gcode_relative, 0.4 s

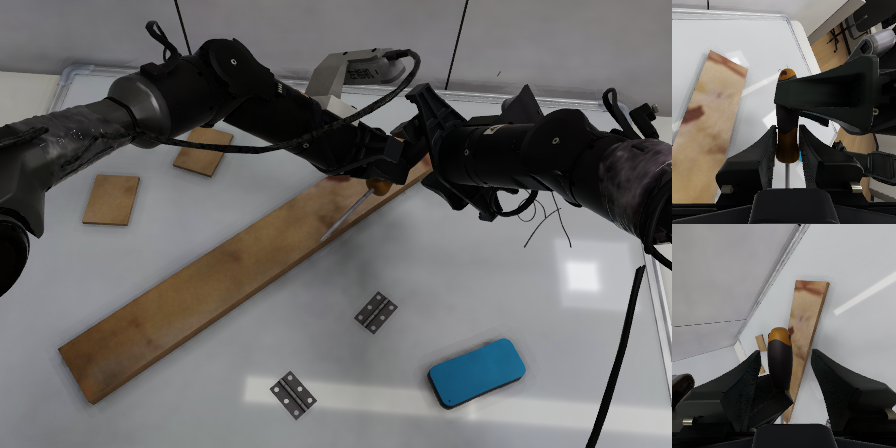R 410 -93 165, 52 46 -72, -45 -58 -68, 63. L 382 -58 170, 7 -74 -67, -47 -62 63, 26. Camera 10 -23 704, 49 3 -87, 6 -100 0

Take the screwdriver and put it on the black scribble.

T1 G91 G1 X0.6 Y0.6 Z-1.5 A0.0 B0.0 C0.0 S62.0
T2 G91 G1 X0.0 Y0.0 Z0.0 A0.0 B0.0 C0.0 S0.0
